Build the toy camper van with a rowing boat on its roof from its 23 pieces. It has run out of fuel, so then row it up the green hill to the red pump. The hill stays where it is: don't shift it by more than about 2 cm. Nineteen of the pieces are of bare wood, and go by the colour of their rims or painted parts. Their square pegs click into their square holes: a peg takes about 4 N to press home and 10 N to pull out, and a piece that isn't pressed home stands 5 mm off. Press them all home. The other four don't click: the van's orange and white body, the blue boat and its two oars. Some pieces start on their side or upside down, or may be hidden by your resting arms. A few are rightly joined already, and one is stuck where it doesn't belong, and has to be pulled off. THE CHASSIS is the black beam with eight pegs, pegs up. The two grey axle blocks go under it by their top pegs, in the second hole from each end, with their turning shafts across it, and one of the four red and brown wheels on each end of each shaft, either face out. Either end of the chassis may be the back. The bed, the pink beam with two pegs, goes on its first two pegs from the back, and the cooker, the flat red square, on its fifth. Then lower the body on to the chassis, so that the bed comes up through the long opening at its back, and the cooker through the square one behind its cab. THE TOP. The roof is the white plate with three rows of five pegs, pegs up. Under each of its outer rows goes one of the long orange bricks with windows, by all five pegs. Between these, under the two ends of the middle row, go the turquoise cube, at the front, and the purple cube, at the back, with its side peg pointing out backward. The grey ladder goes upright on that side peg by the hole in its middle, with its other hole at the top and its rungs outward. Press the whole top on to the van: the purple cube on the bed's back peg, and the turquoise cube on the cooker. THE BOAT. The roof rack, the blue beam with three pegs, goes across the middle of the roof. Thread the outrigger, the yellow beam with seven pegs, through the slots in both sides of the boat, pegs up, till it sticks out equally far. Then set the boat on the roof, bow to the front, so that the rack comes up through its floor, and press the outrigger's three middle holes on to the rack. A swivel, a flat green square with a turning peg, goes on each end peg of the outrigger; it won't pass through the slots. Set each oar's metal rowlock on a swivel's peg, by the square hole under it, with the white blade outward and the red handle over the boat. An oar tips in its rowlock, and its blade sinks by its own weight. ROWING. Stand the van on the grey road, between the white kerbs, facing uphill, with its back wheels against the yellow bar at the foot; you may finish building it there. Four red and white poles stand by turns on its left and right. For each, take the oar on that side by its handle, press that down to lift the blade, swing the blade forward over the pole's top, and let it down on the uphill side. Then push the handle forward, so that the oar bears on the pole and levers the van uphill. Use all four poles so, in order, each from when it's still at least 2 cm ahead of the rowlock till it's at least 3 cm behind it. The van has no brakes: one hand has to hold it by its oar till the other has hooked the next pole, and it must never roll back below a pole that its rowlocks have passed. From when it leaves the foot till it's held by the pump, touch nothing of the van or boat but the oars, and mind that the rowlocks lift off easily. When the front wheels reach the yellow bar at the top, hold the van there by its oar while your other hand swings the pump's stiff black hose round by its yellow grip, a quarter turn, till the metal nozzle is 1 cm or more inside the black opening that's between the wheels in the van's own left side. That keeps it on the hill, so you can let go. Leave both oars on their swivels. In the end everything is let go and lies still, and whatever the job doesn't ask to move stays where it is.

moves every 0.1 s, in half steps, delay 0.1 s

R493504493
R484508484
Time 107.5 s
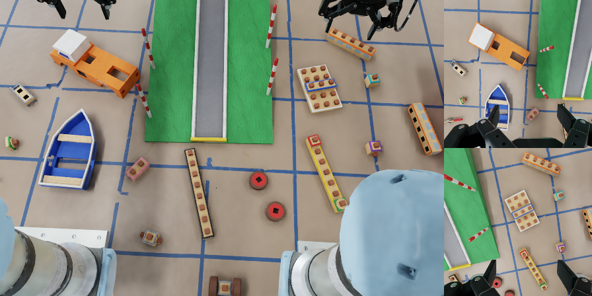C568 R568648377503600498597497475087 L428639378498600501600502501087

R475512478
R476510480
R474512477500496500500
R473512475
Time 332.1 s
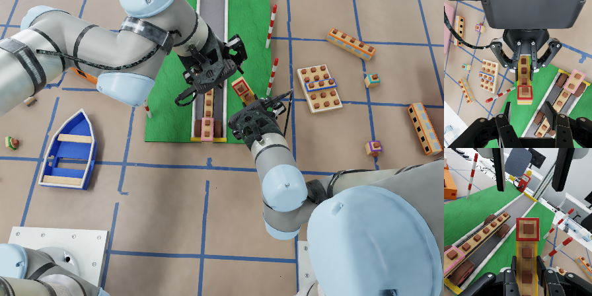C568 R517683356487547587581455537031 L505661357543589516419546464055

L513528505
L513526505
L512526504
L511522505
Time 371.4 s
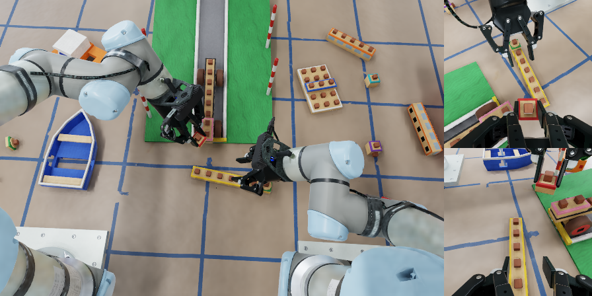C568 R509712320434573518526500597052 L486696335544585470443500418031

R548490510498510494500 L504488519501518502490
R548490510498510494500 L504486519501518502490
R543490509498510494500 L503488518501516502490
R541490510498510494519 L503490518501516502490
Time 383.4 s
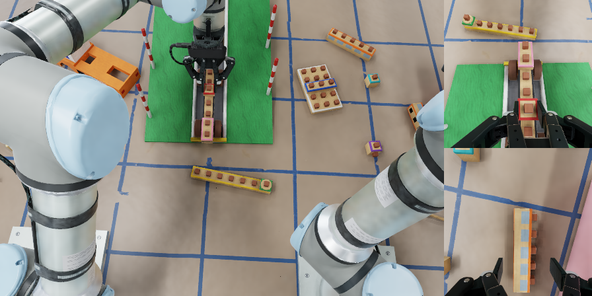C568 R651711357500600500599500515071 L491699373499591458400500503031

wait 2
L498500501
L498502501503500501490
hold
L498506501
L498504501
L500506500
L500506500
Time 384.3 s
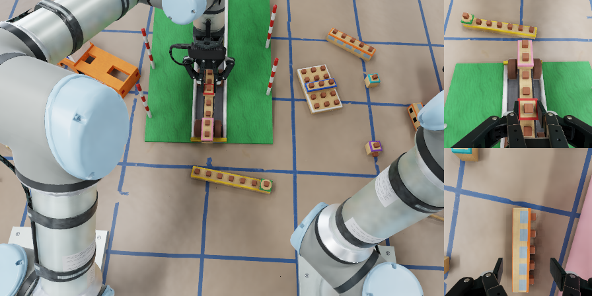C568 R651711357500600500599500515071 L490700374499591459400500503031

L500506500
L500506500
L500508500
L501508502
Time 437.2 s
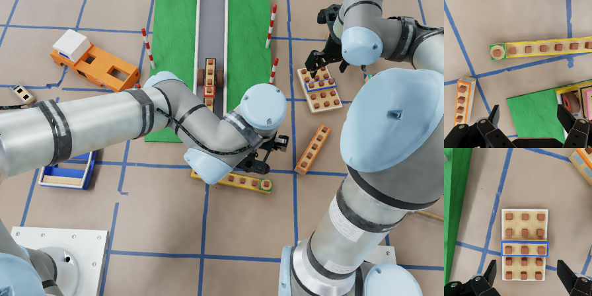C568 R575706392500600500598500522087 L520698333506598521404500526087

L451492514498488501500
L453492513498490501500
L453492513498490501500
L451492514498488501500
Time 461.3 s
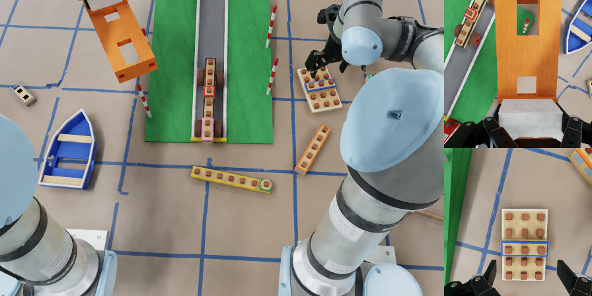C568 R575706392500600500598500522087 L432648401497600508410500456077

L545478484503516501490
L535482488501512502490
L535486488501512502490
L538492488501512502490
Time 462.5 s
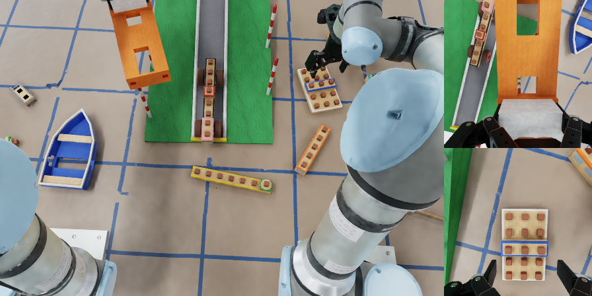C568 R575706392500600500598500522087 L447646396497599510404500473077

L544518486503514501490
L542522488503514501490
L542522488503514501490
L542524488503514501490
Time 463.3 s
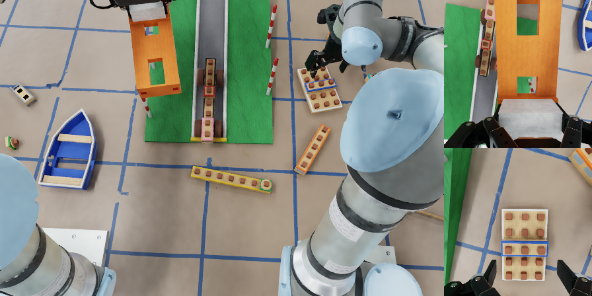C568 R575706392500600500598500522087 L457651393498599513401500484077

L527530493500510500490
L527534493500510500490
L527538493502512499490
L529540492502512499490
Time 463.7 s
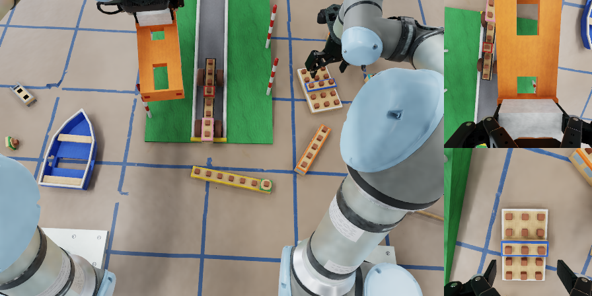C568 R575706392500600500598500522087 L460654392498599513401500488077

L529542492503512501490
L530542494503512501490
L530542494503512501490
L523532494501510502490
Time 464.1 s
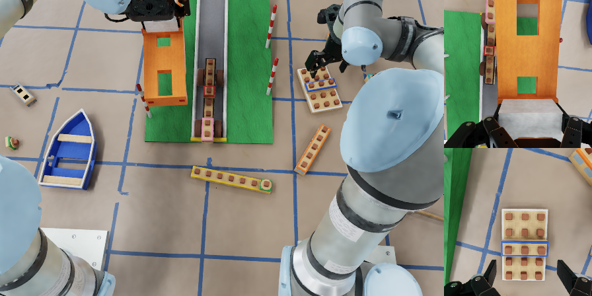C568 R575706392500600500598500522087 L464658391499599514400500493077

L519532496500508500490
L517532496500508500490
L515534497500508500490
L513534498500508500490
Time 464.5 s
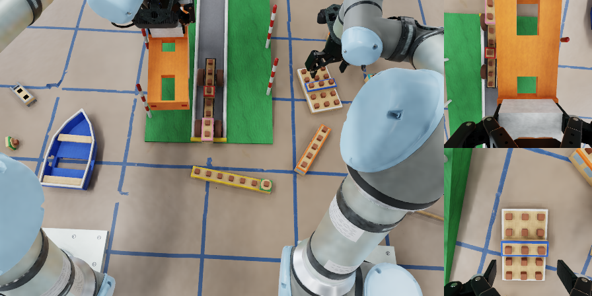C568 R575706392500600500598500522087 L466662391500599515400500497077

L513534498500506500490
L512532499500506500490
L512528499
L509526499500506500490
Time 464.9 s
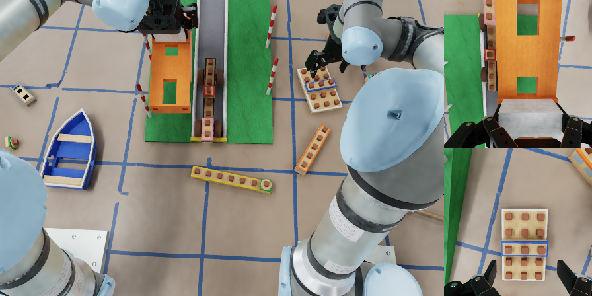C568 R575706392500600500598500522087 L468666391500599515400500500077

L509524499
L509522499
L507520500
L506516498502502499490
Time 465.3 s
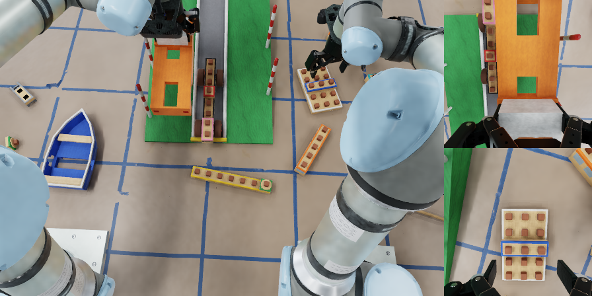C568 R575706392500600500598500522087 L469669391500599515400500501077

L504514499
L504512499
L503512501
L503512501
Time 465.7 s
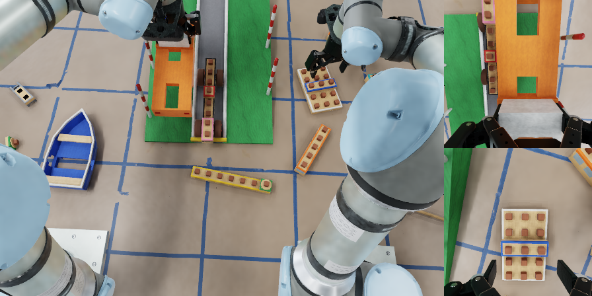C568 R575706392500600500598500522087 L469671391501599516400500502077

L503512501
L502512499
L502510499
L502510499
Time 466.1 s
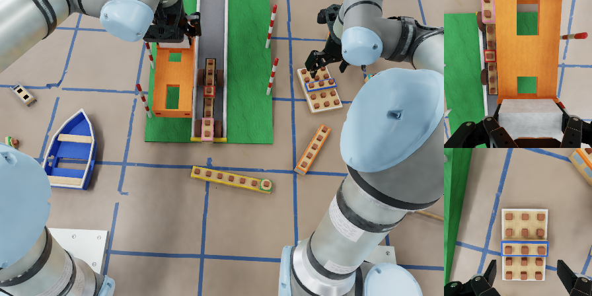C568 R575706392500600500598500522087 L469672391501599516400500502077

L502510499
L503510501
L503510501
L503510501
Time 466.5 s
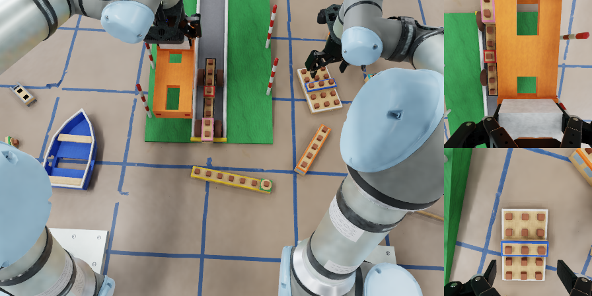C568 R575706392500600500598500522087 L469673391501599516400500502077

L503510501
L502510499
L502510499
L502508499
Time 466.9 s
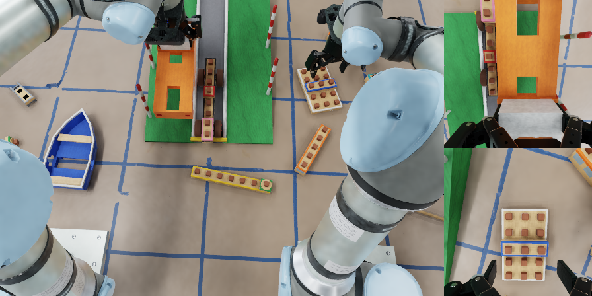C568 R575706392500600500598500522087 L470674391501599516400501502077

L502506499
hold
hold
hold
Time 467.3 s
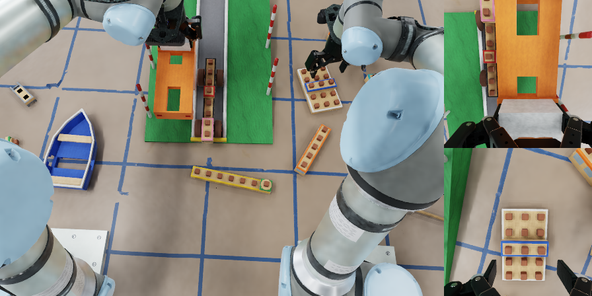C568 R575706392500600500598500522087 L470674391501599516400501502077

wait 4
L511500495
L519502489
L529504482
L526504485
L529506482
L531508481
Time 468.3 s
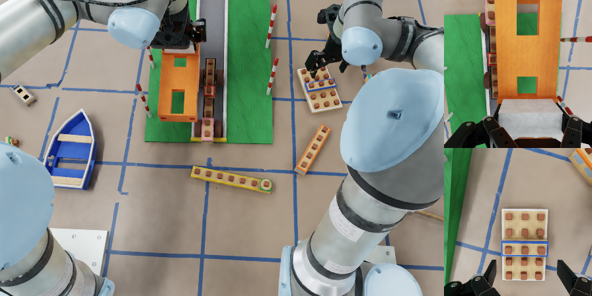C568 R575706392500600500598500522087 L473675389501599516400501502077

L534508479
L538510478
L535508480
L537510479
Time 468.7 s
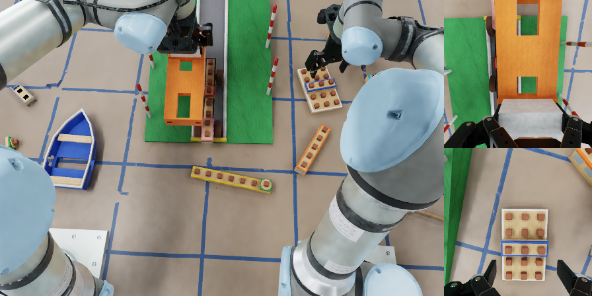C568 R575706392500600500598500522087 L477676387501599516400501502077

L537510479
L538512478
L540512477499502503490
L534512479
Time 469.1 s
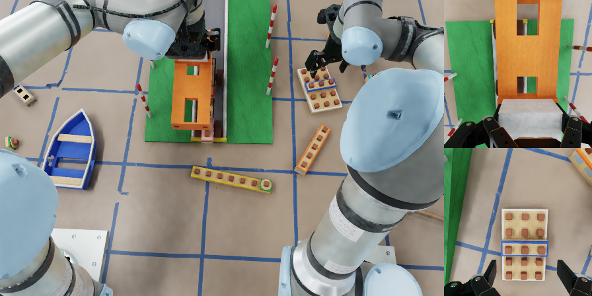C568 R575706392500600500598500522087 L481677384501599516400501502077

L534514479
L532514483
L533514484
L530514487
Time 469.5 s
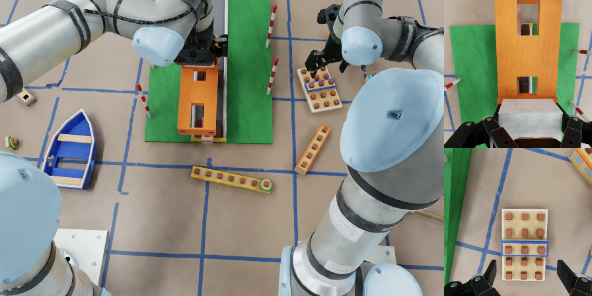C568 R575706392500600500598500522087 L485679382500599515400500503077

L528514488
L525514487
L518510490
L513514494
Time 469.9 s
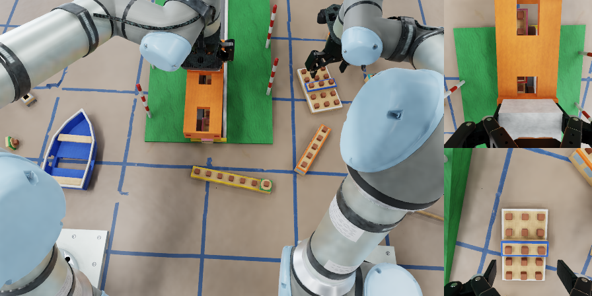C568 R575706392500600500598500522087 L489681380500599515400500503077

L508516497
L504518499
L503518501
L503518501
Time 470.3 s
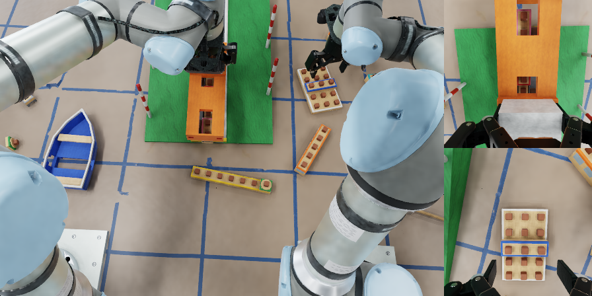C568 R575706392500600500598500522087 L490683379500599515400500503077

L503516501
L503514501
L501512502
L501512502
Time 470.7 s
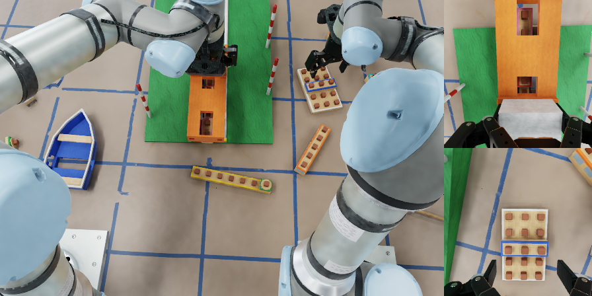C568 R575706392500600500598500522087 L491685379500599515400500503077

L499510503
L499510503
L499510503
L499510503
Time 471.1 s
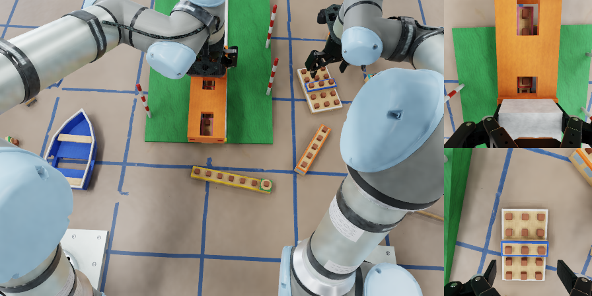C568 R575706392500600500598500522087 L491686380500599515400500503077

L499508503
L499508503
L498508501
L498508501
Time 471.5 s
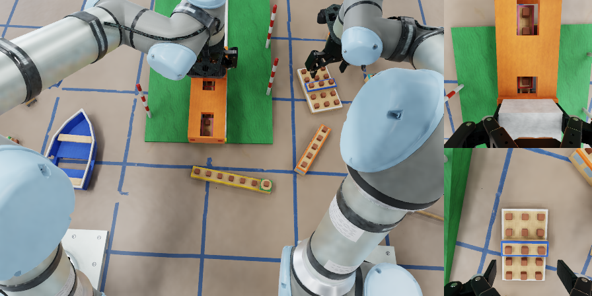C568 R575706392500600500598500522087 L491687380500599515400500503077

L498508501
L499508503
L499508503
L499508503
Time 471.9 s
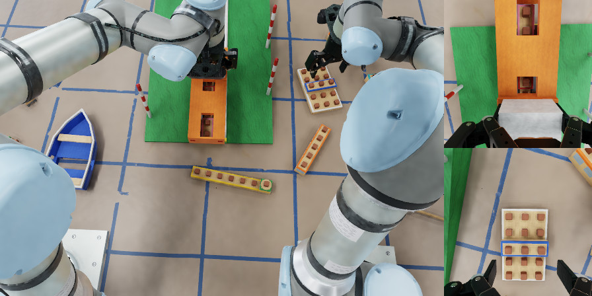C568 R575706392500600500598500522087 L491688380500599515400500503077

L498506501
L498504501
hold
hold
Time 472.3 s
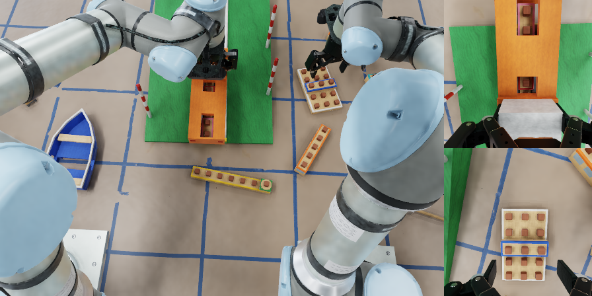C568 R575706392500600500598500522087 L491689380500599515400499503077

hold
L498500504
L497502507
L497504507
L500506507
L499504506
L501506504
L501506504
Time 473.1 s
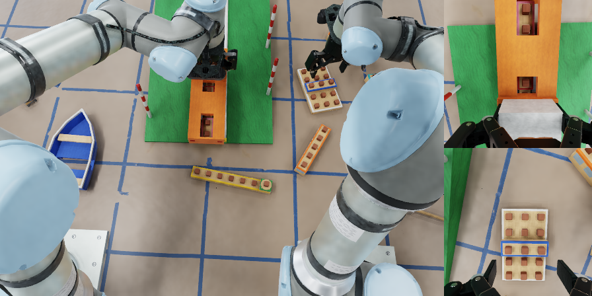C568 R575706392500600500598500522087 L491690380500599515400499503077

L499506503
L499508503
L499508503
L499508503
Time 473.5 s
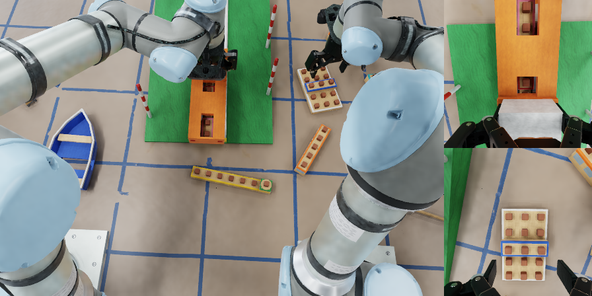C568 R575706392500600500598500522087 L491690381500599515400499503077

L499508503
L499506503
L498506501
L498508501
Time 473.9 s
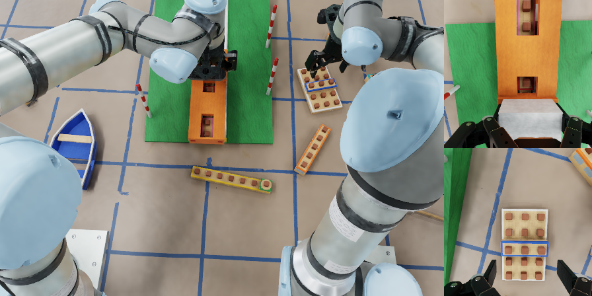C568 R575706392500600500598500522087 L491691381500599515400499503077

L498508501
L498508501
L499508503
L501508502
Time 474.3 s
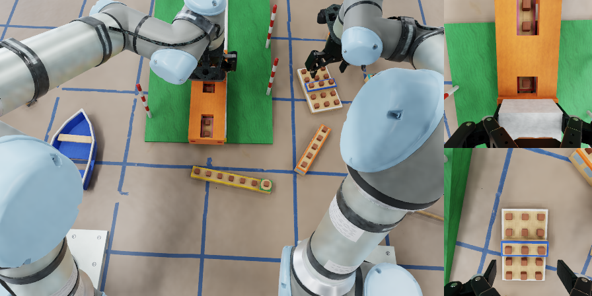C568 R575706392500600500598500522087 L491692381500599515400499503077

L501506502
hold
hold
hold
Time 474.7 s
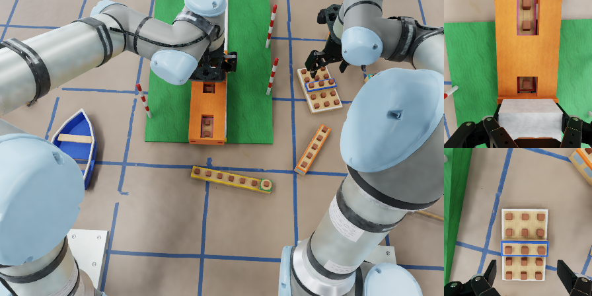C568 R575706392500600500598500522087 L491693381500599515400499503077

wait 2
L500502500
hold
L500506500
L500504500
L500506500
L500506500
L500506500
L500506500
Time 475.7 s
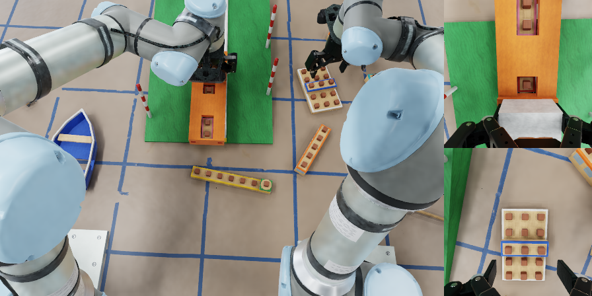C568 R575706392500600500598500522087 L491694381500599515400499503077

L500506500
L499506503
L499508503
L499506503
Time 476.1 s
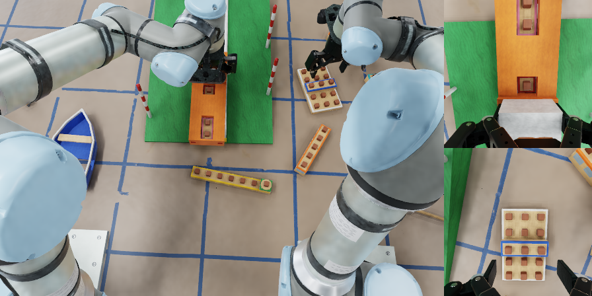C568 R575706392500600500598500522087 L491695381500599515400499503077

L498504501
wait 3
L500502500
L501504502
L501506502
L501508502
L501508502
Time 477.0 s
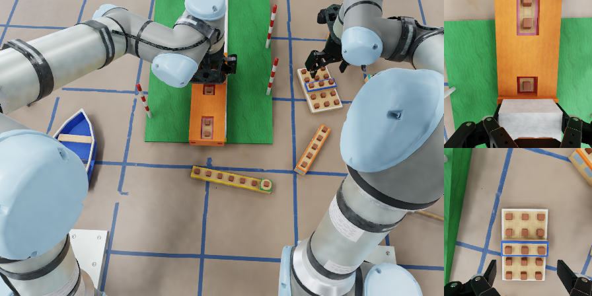C568 R575706392500600500598500522087 L491696382500599515400499503077

L500508500
L500508500
L500508500
L499508503
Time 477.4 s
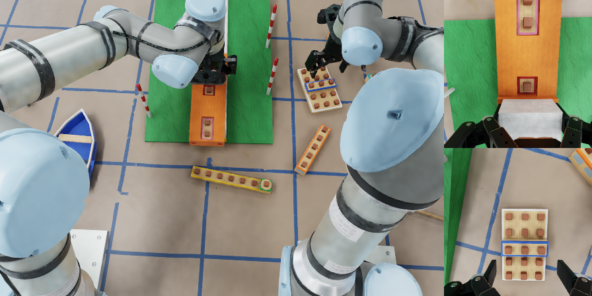C568 R575706392500600500598500522087 L491697382500599515400499503077

L499508503
L499508503
L501506502
L500504500
